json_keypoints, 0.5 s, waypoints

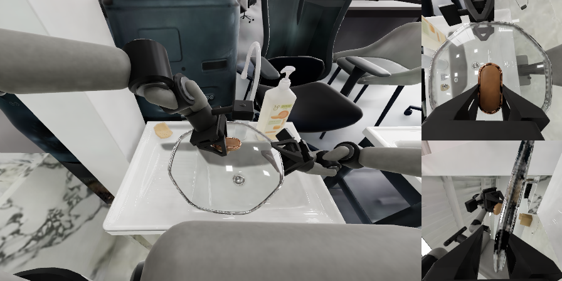R 349 -93 172, -3 89 45, 2 45 -89, 35. L 342 32 187, -4 -48 -88, -99 11 -2, 35. Base. Camera 65 58 500, 69 2 -72, 2 -100 0
{"right": {"points": [352.7, -200.8, 118.6, 348.6, -105.8, 196.8, 349.8, -81.1, 147.5]}, "left": {"points": [346.4, 89.9, 292.3, 314.8, 35.0, 186.8, 369.6, 29.1, 187.8]}, "base": [0.0, 0.0, 0.000]}

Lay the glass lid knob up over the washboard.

{"right": {"points": [351.8, -200.1, 118.2, 347.4, -106.4, 199.3, 348.5, -78.7, 143.3]}, "left": {"points": [346.6, 88.2, 293.5, 332.3, 30.9, 188.5, 352.1, 28.7, 188.9]}, "base": [-0.3, 0.2, 0.000]}
